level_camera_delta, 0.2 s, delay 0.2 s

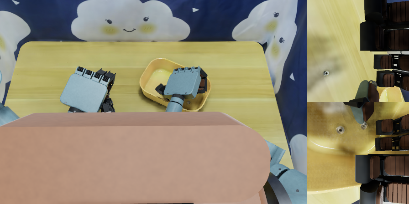R 140 825 463, 43 90 -7, -61 23 -76, 19, tips -72 -80 102, -72 -107 109, -50 -117 107, -14 -82 62, 5 -92 54. L -137 717 392, 3 96 27, -1 -27 96, 8, tips -70 85 97, -68 105 103, -43 108 97, -12 82 60, 8 91 52. Camera 846, 1 90 44, 100 -1 0

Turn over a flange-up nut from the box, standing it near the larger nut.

R500500500500500500501t500500500i500500500m500501500r500500499l500500499 L486513490497499508499t500500500i500500500m500499499r500500500l500500501
